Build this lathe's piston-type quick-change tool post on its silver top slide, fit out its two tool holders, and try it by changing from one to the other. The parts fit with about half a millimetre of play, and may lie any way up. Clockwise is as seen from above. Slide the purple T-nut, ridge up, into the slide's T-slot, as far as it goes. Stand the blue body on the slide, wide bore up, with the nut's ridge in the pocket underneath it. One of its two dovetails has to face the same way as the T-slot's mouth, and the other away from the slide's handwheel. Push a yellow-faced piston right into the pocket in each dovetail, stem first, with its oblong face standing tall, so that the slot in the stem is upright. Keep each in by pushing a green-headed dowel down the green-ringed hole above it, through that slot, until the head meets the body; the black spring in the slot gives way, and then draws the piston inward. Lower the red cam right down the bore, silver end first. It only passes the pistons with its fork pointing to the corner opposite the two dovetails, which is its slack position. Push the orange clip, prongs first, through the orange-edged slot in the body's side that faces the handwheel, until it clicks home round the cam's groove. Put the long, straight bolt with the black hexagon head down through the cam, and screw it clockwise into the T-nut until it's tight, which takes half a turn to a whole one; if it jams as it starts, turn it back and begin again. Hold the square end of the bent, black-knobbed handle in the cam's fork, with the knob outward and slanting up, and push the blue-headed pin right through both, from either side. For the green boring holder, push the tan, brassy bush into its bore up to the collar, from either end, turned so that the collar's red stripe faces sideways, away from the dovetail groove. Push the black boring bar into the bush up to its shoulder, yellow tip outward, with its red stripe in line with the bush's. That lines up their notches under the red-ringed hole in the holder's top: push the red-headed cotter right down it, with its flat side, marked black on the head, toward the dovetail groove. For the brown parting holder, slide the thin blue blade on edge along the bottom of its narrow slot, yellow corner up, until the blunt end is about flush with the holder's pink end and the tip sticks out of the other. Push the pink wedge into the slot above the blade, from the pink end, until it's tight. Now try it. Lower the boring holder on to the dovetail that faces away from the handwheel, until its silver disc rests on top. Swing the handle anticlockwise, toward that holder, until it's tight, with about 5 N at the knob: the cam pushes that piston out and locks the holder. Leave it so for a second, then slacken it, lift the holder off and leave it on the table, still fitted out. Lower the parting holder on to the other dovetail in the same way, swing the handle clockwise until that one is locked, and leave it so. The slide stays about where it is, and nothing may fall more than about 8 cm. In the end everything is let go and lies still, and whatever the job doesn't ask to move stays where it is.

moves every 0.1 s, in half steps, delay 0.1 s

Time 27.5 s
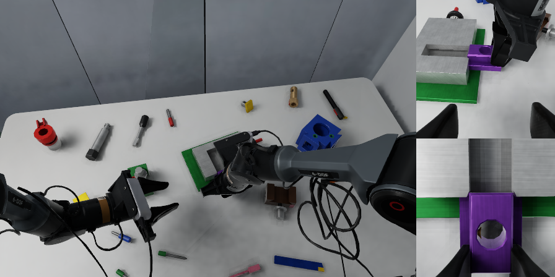C556 R517674322491597524592499539027 L482656308581541541546498411053

R499496504
R497498506
R497498508
R495498509
R495498509
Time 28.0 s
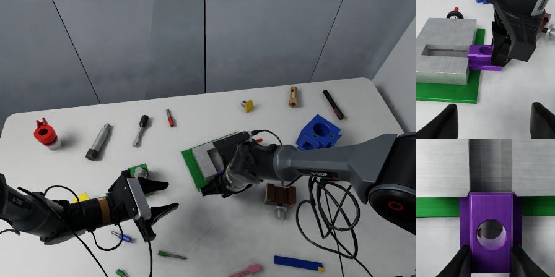C556 R517674322492597523592499539027 L482656308581541541546498411053

R494498511
R494496513
R494496511
R494496511
R494498511
